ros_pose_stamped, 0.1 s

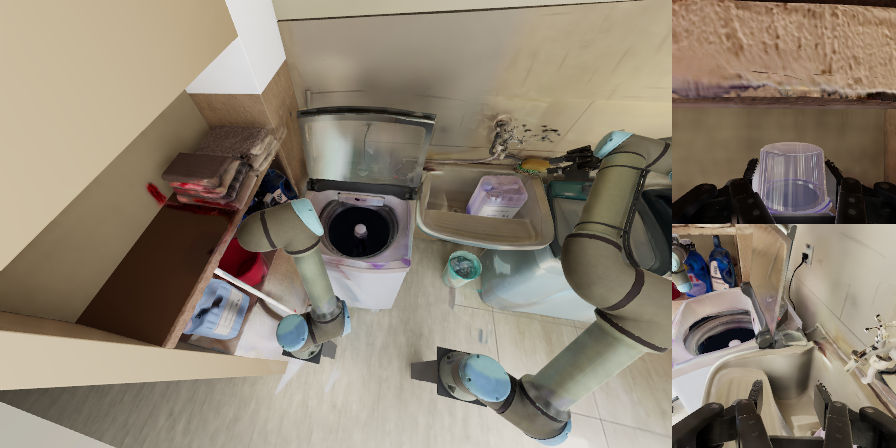R 695 -518 401, 25 79 -55, 95 -30 0, 49. L 450 648 314, 14 99 7, 99 -14 0, 58. Camera -57 42 1073, 50 20 -84, 21 -97 -10
right_pose: {position: {x: 0.6948, y: -0.5179, z: 0.4013}, orientation: {x: -0.712, y: -0.519, z: -0.381, w: 0.280}}
right_gripper: {position: 0.0492}
left_pose: {position: {x: 0.4503, y: 0.6480, z: 0.3141}, orientation: {x: -0.514, y: -0.448, z: -0.551, w: 0.480}}
left_gripper: {position: 0.0583}

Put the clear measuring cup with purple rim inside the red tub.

right_pose: {position: {x: 0.6947, y: -0.5180, z: 0.4014}, orientation: {x: -0.712, y: -0.519, z: -0.381, w: 0.280}}
right_gripper: {position: 0.0498}
left_pose: {position: {x: 0.4503, y: 0.6478, z: 0.3197}, orientation: {x: -0.513, y: -0.449, z: -0.552, w: 0.480}}
left_gripper: {position: 0.0179}
